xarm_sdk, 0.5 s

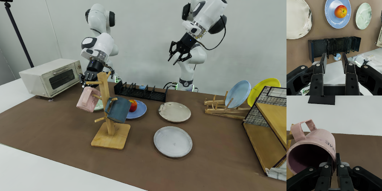R 718 -105 217, 79 -1 -61, 2 -100 5, 9. L 408 272 309, 3 -54 -84, 4 -84 54, 34. Camera 1190 318 529, -83 -23 -51, -27 96 0
right.set_servo_cartesian([717.8, -104.9, 217.5, 175.1, -52.1, 5.2])
right.set_gripper_position(84)
left.set_servo_cartesian([407.9, 272.2, 309.4, 147.3, -0.2, 2.6])
left.set_gripper_position(330)

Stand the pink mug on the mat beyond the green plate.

right.set_servo_cartesian([714.9, -112.7, 224.9, 174.9, -51.4, 6.0])
right.set_gripper_position(2)
left.set_servo_cartesian([407.9, 272.4, 309.5, 147.2, -0.2, 2.5])
left.set_gripper_position(328)
